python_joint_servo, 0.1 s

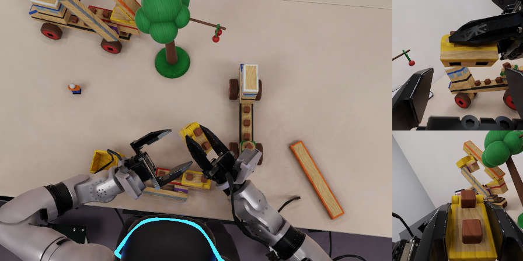R joints -16 -46 38 -34 65 -14 -1, 268 -14 189, 68 67 30, 72 -54 -44, 31. L joints -41 70 -73 -16 -16 -45 22, 242 23 162, 48 -84 25, -69 -54 -49, 74. Camera 75 -31 917, 27 2 -96, 9 -100 0
right.servo_j([-0.286, -0.807, 0.671, -0.597, 1.136, -0.246, -0.012])
right.gripper.move(0.031)
left.servo_j([-0.717, 1.221, -1.266, -0.271, -0.272, -0.784, 0.386])
left.gripper.move(0.074)

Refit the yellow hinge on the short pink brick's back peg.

right.gripper.move(0.000)
left.servo_j([-0.715, 1.218, -1.268, -0.275, -0.269, -0.786, 0.387])
left.gripper.move(0.076)
